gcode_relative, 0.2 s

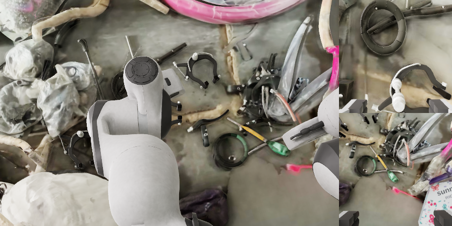R 326 -235 308, -2 -1 -100, 1 -100 1, 78. L 577 79 103, -1 0 -100, 2 -100 0, 64. Camera 284 145 1176, 23 -10 -97, -40 -92 0

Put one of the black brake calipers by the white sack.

T2 G91 G1 X0.1 Y0.2 Z-5.6 A0.0 B0.0 C0.0 S63.6
